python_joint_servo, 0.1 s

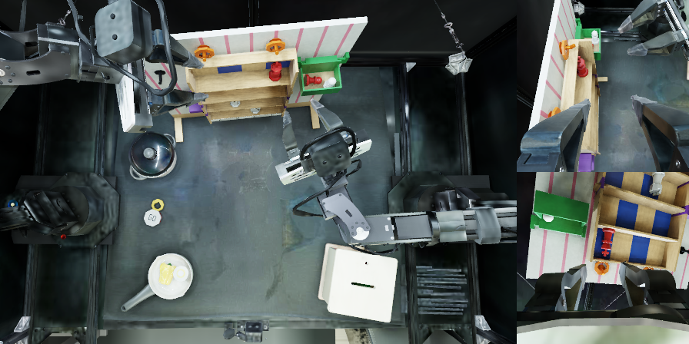R joints 4 -8 17 -80 73 87, 164 -85 354, 92 33 -21, -37 92 -16, 39. L joints 37 -12 -10 -26 61 31, 192 79 434, 12 -82 -56, -99 -14 -2, 39. Camera 15 -2 855, 11 -1 -99, 0 -100 1
right.servo_j([0.073, -0.141, 0.292, -1.390, 1.278, 1.517])
right.gripper.move(0.039)
left.servo_j([0.651, -0.214, -0.166, -0.462, 1.070, 0.538])
left.gripper.move(0.039)

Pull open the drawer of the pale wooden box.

right.servo_j([0.104, -0.301, 0.413, -1.341, 1.133, 1.371])
right.gripper.move(0.040)
